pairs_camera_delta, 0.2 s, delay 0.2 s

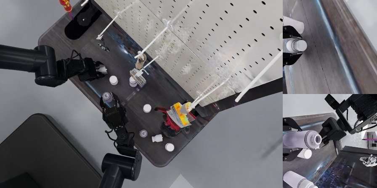R -130 17 1320, -35 -76 55, 92 -39 5, 32. L -161 -97 1386, 53 -3 84, -28 -95 15, 27. Camera 1401, 1 -11 -99

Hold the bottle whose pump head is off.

R: position x=-2 y=+0 z=+1 rotation rx=+0.0 ry=-0.4 rz=-2.9 grip=-32 | L: position x=+1 y=+1 z=+12 rotation rx=+1.6 ry=-0.1 rz=+1.7 grip=+12
